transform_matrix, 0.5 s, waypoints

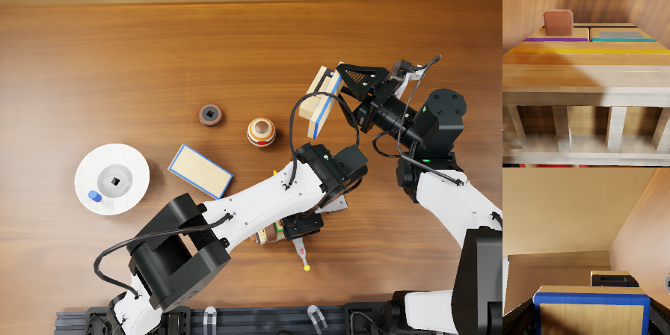R 412 -136 227, 68 72 -9, -7 -6 -100, 64. L 200 -44 70, -4 12 -99, -96 -28 0, 63. Camera 33 30 903, 31 0 -95, -2 -100 0
right matrix: 0.726 -0.072 0.684 0.412 -0.688 -0.057 0.724 -0.136 -0.013 -0.996 -0.091 0.227; gripper: 0.064
left matrix: 0.276 -0.960 -0.040 0.200 -0.952 -0.279 0.124 -0.044 -0.131 0.004 -0.991 0.070; gripper: 0.063

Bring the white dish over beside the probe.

right matrix: 0.839 -0.079 0.538 0.390 -0.538 -0.260 0.802 -0.113 0.077 -0.962 -0.260 0.208; gripper: 0.053
left matrix: 0.370 -0.922 0.116 0.164 -0.924 -0.378 -0.060 0.009 0.099 -0.085 -0.991 0.169; gripper: 0.053
